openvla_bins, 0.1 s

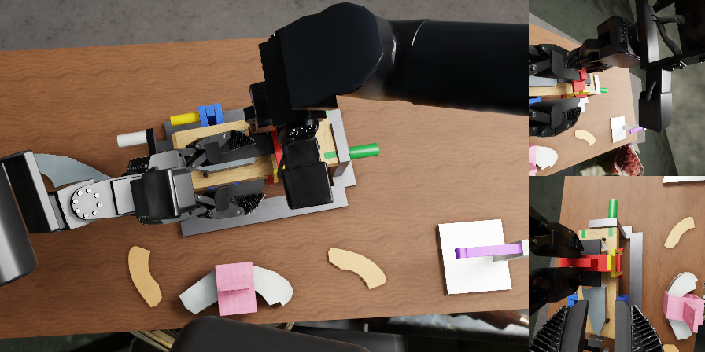R 23 -74 906, -2 9 100, -98 18 -3, 14. L -15 -9 835, 78 -17 61, 18 98 4, 29. Camera 1266, 0 -20 -98

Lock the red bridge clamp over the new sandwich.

128 128 127 128 128 128 0 128 128 128 128 128 128 92
